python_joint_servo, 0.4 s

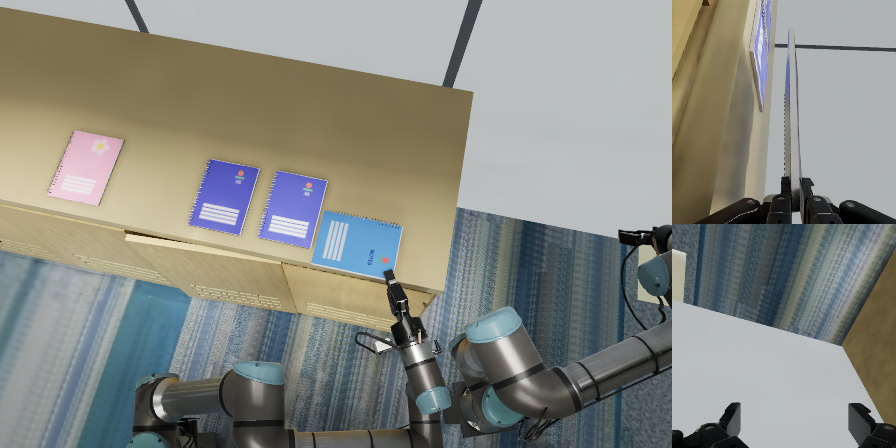R joints 15 -97 91 -92 -63 -70, 369 -861 405, 48 0 -88, 4 100 2, 88. L joints -6 -41 52 -192 15 91, 325 -193 468, 99 16 0, 0 0 100, 10. Camera 6 -21 1753, 34 -5 -94, -14 -99 0
right.servo_j([0.263, -1.695, 1.590, -1.607, -1.092, -1.227])
right.gripper.move(0.088)
left.servo_j([-0.101, -0.720, 0.911, -3.345, 0.267, 1.583])
left.gripper.move(0.010)

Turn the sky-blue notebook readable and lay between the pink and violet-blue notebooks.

left.servo_j([-0.123, -0.695, 0.878, -3.335, 0.334, 1.580])
left.gripper.move(0.000)
